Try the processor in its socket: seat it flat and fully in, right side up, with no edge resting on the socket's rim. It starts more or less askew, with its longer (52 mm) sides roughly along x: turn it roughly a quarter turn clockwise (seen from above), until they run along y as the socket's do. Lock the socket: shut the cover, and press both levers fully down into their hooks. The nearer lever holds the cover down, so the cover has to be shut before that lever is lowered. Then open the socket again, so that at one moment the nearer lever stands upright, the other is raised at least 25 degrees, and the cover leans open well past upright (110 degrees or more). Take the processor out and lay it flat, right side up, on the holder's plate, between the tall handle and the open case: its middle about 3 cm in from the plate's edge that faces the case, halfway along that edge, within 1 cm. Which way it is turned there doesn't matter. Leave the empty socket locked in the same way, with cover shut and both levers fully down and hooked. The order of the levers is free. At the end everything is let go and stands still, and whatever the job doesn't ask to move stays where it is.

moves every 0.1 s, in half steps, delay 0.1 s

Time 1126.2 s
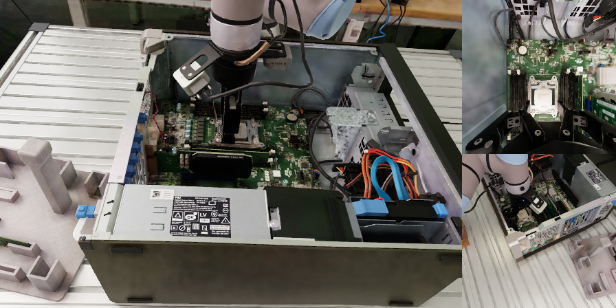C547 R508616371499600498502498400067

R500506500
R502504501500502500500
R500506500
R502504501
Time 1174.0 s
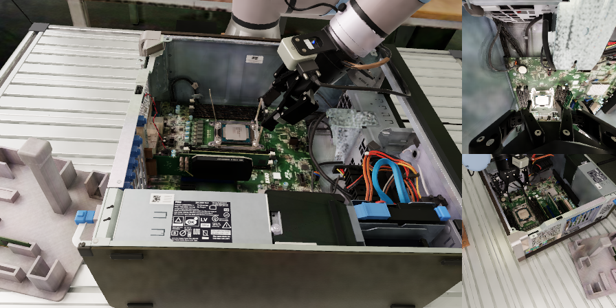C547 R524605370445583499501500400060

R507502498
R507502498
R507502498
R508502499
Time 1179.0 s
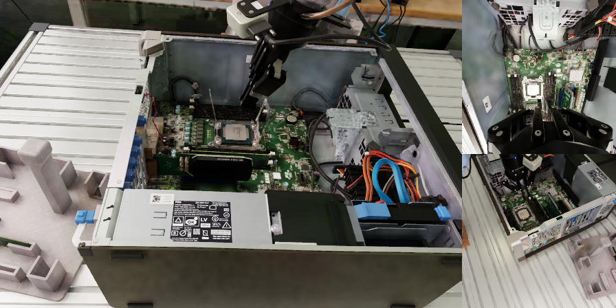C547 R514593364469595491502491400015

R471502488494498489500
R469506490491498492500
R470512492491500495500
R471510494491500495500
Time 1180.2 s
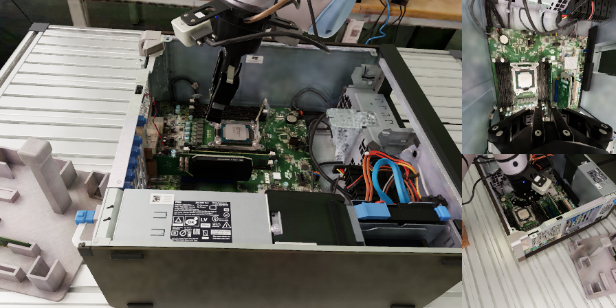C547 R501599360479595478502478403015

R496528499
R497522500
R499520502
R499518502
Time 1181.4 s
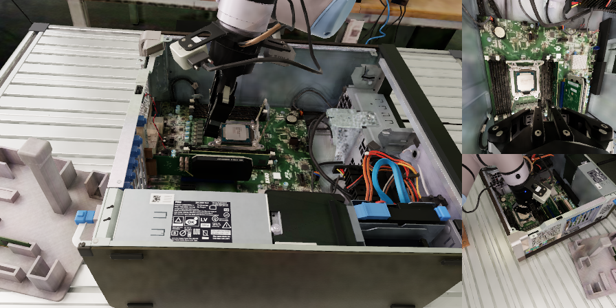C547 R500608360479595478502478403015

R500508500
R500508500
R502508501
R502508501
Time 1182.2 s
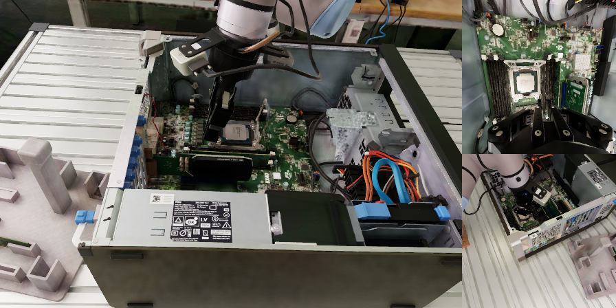C547 R500610360479595478502478403015

R500508500
R502506501
R502506501
R502506501
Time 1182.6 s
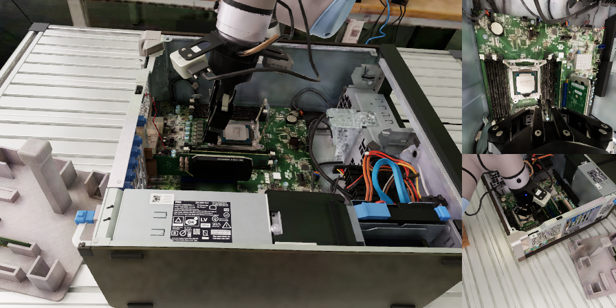C547 R500611360479595478502478403015

R500506500
hold
hold
hold
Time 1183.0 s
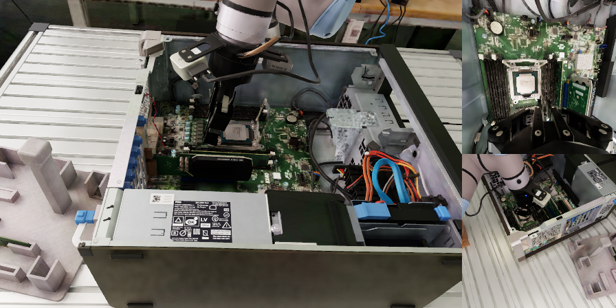C547 R500612360479595478502478403015

hold
R501504498
R501506498
R501508498
R501506498
R501504498
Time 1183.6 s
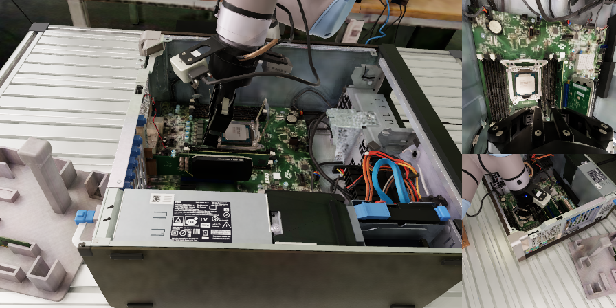C547 R500613360479595478502478403015

R501504498
R500504500
R500506500
R500506500
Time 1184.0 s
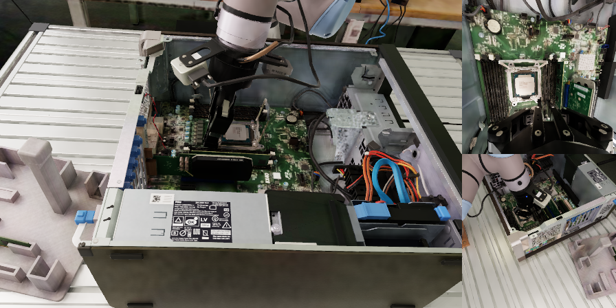C547 R500614359480595478502478403015

R500506500
R500506500
R502504501
R500504500
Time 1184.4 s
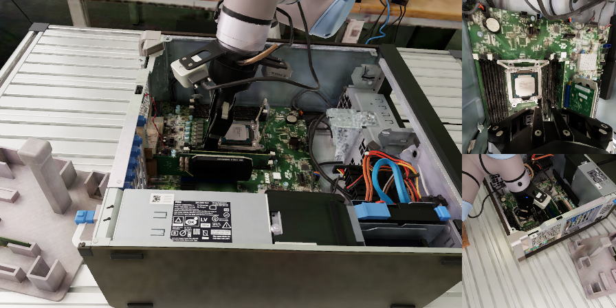C547 R500615359480595478502478403015

R500504500
R500504500
hold
hold
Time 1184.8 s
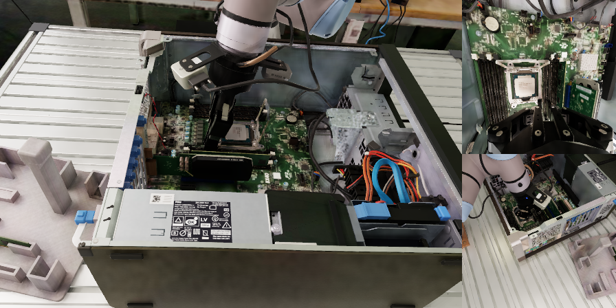C547 R500615359480595478502478403015

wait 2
R501500498
R500500497
R500500494
R500500494
R500500494
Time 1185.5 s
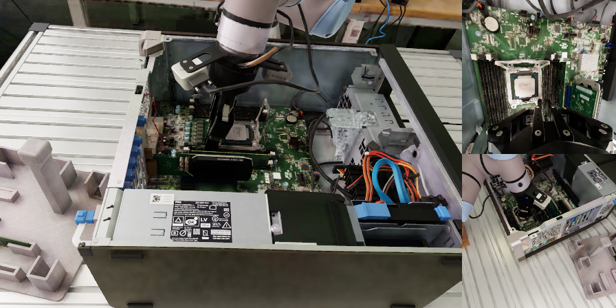C547 R500616359480595478502478403015

R500498494
R500498494
R500498494
R500498494
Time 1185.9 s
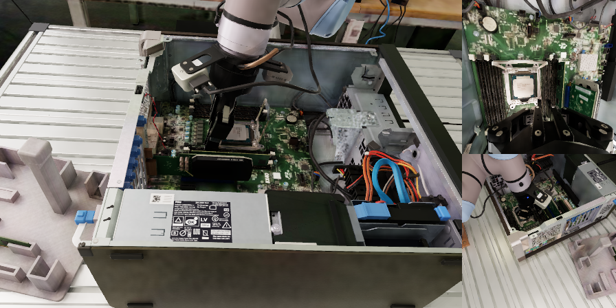C547 R500616359479595478502478402015

R498498493
R500498494
hold
hold
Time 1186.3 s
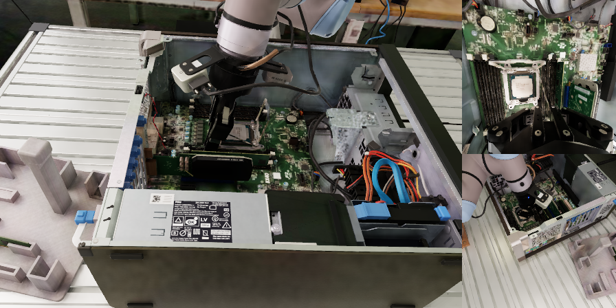C547 R500616358479595478502478402015

hold
hold
R498486499
R498476499
R500466500
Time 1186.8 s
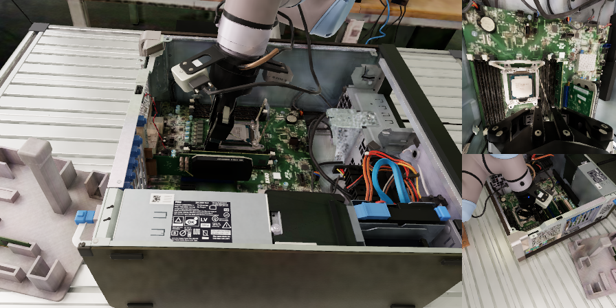C547 R500614358479595478502478403015

R500478500
R500476500
R500474500
R498466499
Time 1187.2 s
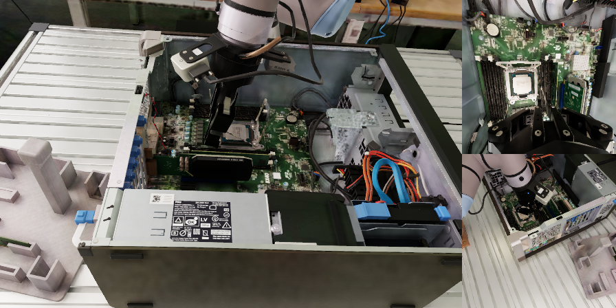C547 R501610358479595478502478403015

R500478500
R500478500
R500474500
R498464499
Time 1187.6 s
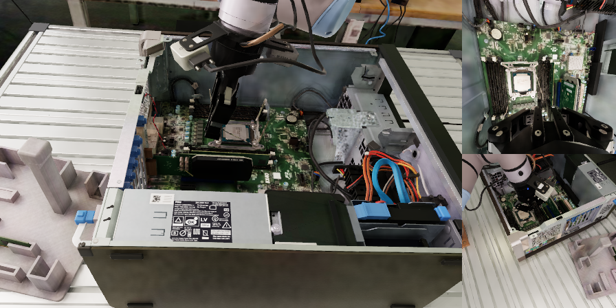C547 R501605358479595478502478403015

R499476502
R499488502
hold
hold
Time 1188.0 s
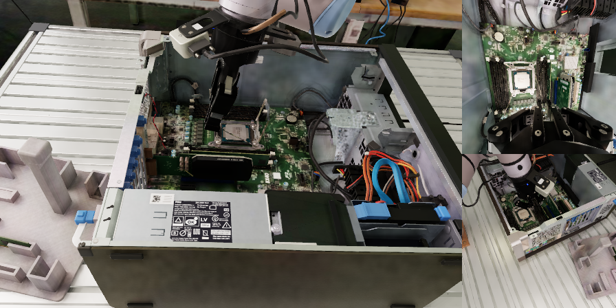C547 R500601358479595478502478403015

hold
R510496506503500497538
R518492513504500495538
R522488514505500494538
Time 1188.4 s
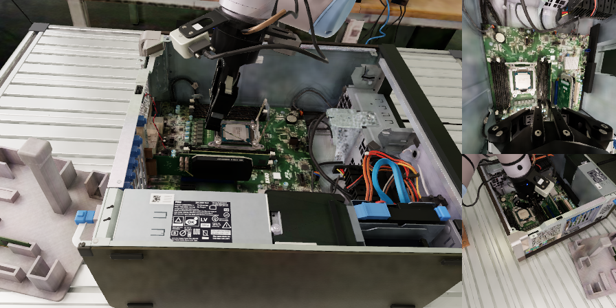C547 R501601358480596479502479402021

R523496517508500494527
R525500517511500491515
R527506521512500489500
R523504517511498491500
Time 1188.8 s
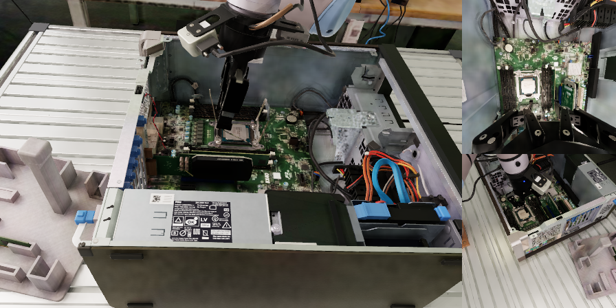C547 R506601362486598485501485401053

R524504518511498491500
R525504517511498491500
R528506519512500489500
R523506517509500492500
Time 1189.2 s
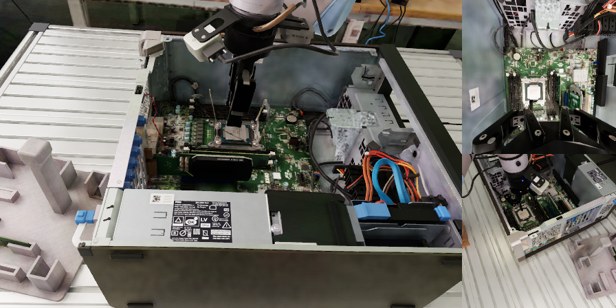C547 R510601365491599491501491400053

R524506515509500492500
R525506514508500494500
R528506514507500492500
R519506509504500495500
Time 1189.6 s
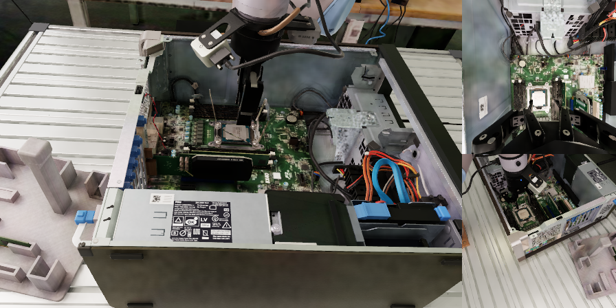C547 R514603368496600496501497400053

R518506507503498497500
R519508506504498498500
R522508508504500495500
R519508506
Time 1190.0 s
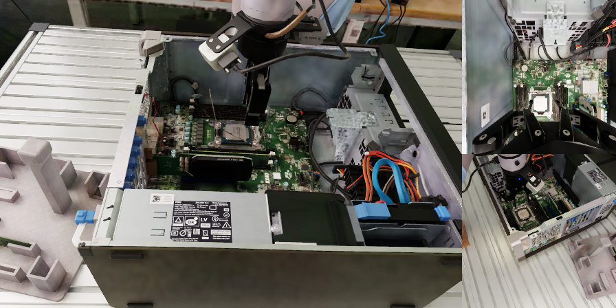C547 R518603369498600498501499400053

R517504504
R516504503
R514504502
R513504500
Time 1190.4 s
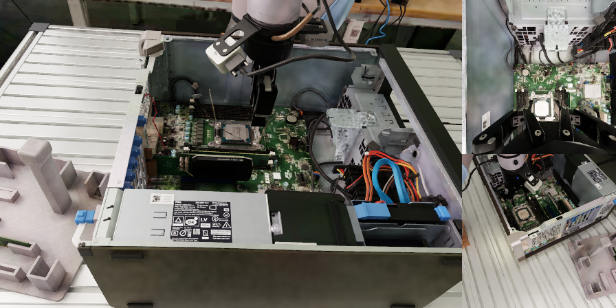C547 R521604370500600499501499400053

R513506500
R511506502
R511506502
R507504501
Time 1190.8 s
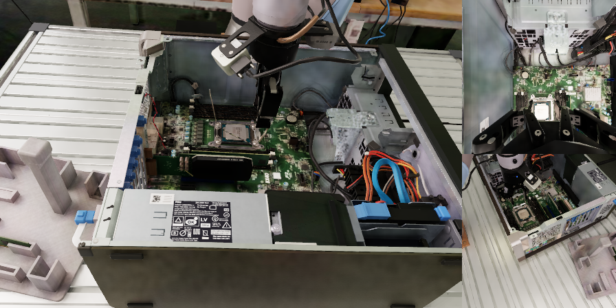C547 R523605370500600499501499400053

R507502501
R506504502
R507504501
R507504501
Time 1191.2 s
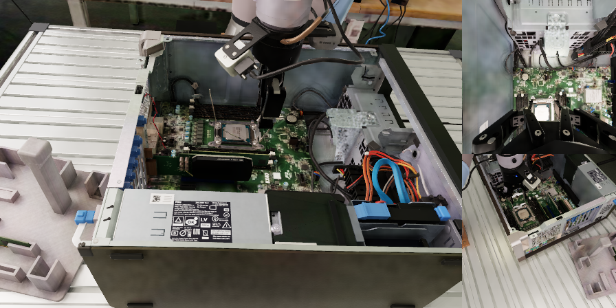C547 R524605370500600499501499400053

R504504501
R504504501
R504504501
R506504502
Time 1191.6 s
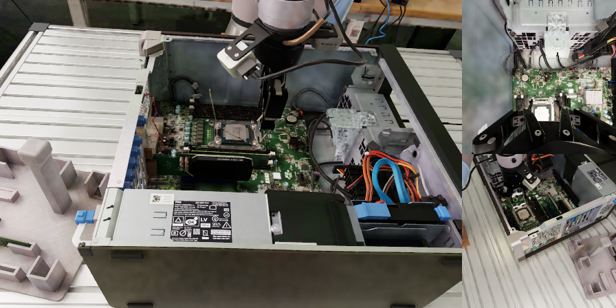C547 R525606370500600499501499400053

R504504501
R504504501
R504504501
R506504502
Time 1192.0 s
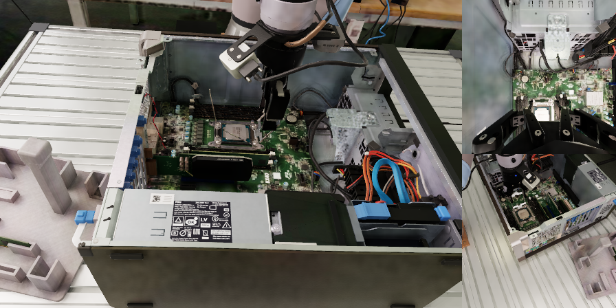C547 R526606370500600499501499400053

R506504502
R506504502
R503504500
hold
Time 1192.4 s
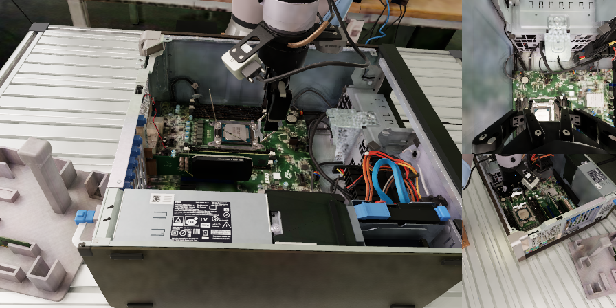C547 R526606370500600499501499400053

hold
hold
hold
R489496501
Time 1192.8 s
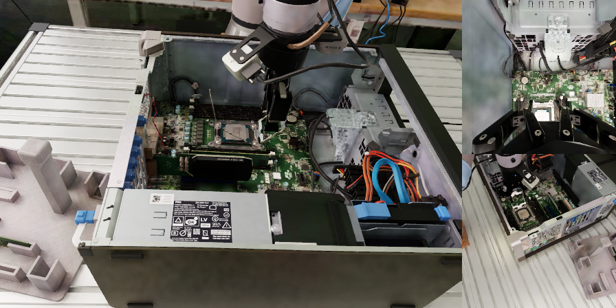C547 R526607370500600499501499400053

R480490501
R472486502
R482490500
R483498498
R483504498
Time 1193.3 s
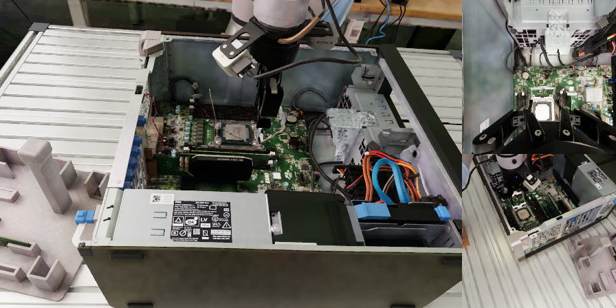C547 R523605370500600499501499400053

R477506499
R482506500
R483506501
R486504501
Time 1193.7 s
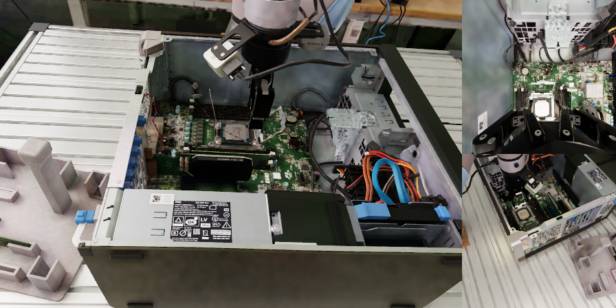C547 R519606370499600499501499400053

R489504501
R492504501
R492504501
R489504501
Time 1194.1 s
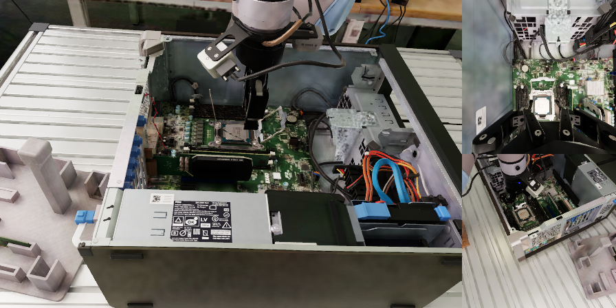C547 R517607370499600499501499400053

R492504501
R492504501
R493504502
R492502501
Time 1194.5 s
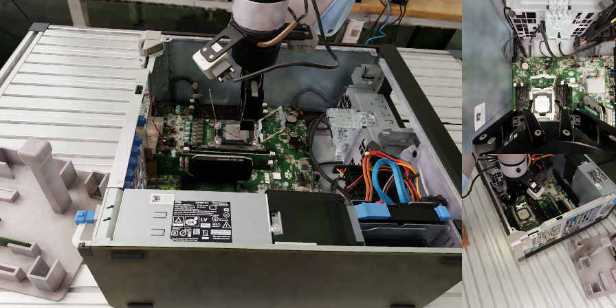C547 R515607370499600499501499400053

R494502500
R494502500
R494502500
R494502500
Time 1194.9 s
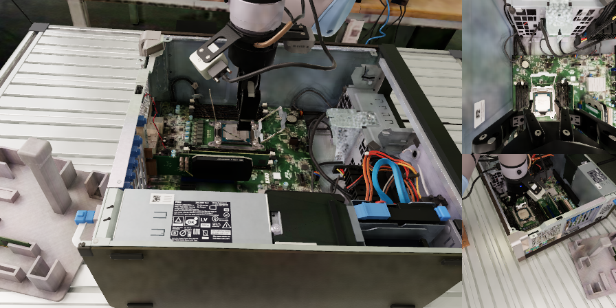C547 R514607370499600499501499400053

R496502499
R496502499
R494502500
R494502500
